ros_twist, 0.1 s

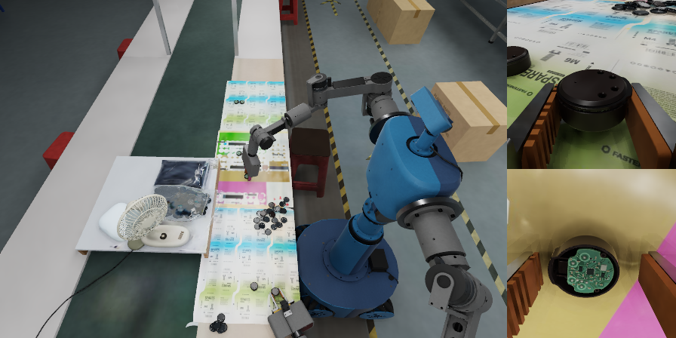R 553 -252 17, 14 6 -99, -34 94 1, 45. L 423 308 15, 42 -88 -22, -90 -44 0, 29. Camera 498 597 1124, 2 -63 -78, -100 -3 0

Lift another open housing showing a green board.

right_twist: {linear: {x: 0.000, y: -0.004, z: -0.003}, angular: {x: 0.00, y: 0.00, z: -0.03}}
right_gripper: {position: 0.024}
left_twist: {linear: {x: 0.000, y: 0.000, z: 0.000}, angular: {x: 0.00, y: 0.00, z: 0.00}}
left_gripper: {position: 0.043}
